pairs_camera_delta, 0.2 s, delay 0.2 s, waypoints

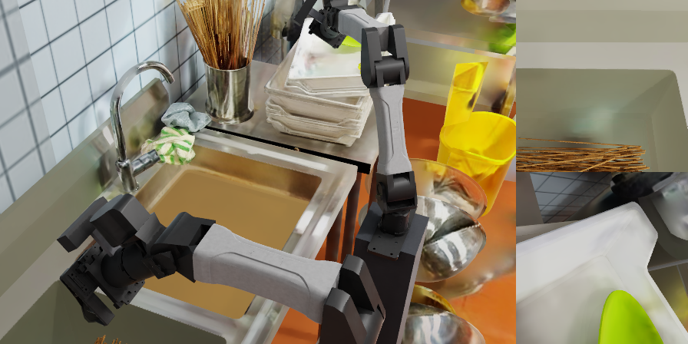R 228 -377 1829, -8 -6 99, 55 -84 0, 5. L -246 207 1014, -70 32 64, 40 -57 72, 72. Camera 1287, 0 -79 -62

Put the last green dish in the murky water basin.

R: position x=+0 y=+7 z=+5 rotation rx=-0.5 ry=+0.8 rz=+0.0 grip=-5 | L: position x=+0 y=+0 z=+0 rotation rx=+0.0 ry=+0.0 rz=-0.1
